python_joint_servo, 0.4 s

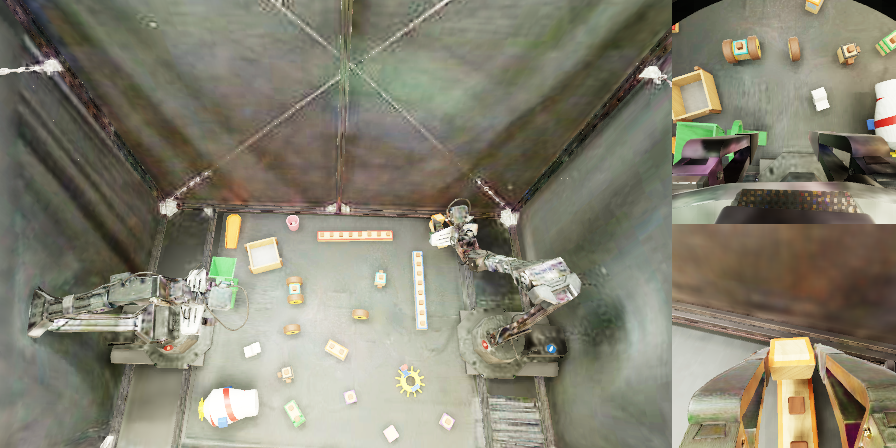R joints -70 4 58 6 -32 -2, 385 -332 72, 83 25 -50, 29 -96 0, 31. L joints 10 -55 46 -1 77 10, 29 313 214, 6 -35 -93, -100 -1 -6, 51. Camera -219 11 1244, 44 0 -90, 3 -100 2
right.servo_j([-1.213, 0.067, 1.012, 0.098, -0.563, -0.033])
right.gripper.move(0.031)
left.servo_j([0.174, -0.954, 0.802, -0.009, 1.347, 0.171])
left.gripper.move(0.051)

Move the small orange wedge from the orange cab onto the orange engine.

right.servo_j([-1.219, 0.080, 1.017, 0.103, -0.580, -0.036])
right.gripper.move(0.000)
left.servo_j([0.174, -0.951, 0.801, -0.009, 1.349, 0.171])
left.gripper.move(0.052)
